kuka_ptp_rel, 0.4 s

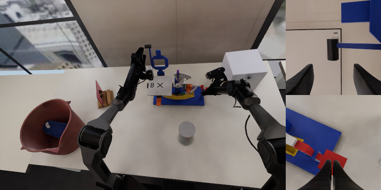R joints 14 108 -83 14 35 -21, 477 -163 150, 53 24 -81, 42 -91 0, 0. L joints -12 106 -74 4 -36 88, 559 175 333, 96 -23 14, 14 1 -99, 52. Camera -6 1 892, 50 22 -84, 12 -98 -18

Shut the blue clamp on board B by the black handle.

R: PTP_REL {A1 -0.08, A2 0.17, A3 -0.13, A4 0.03, A5 -0.05, A6 -0.11}
L: GRIP(51.7)
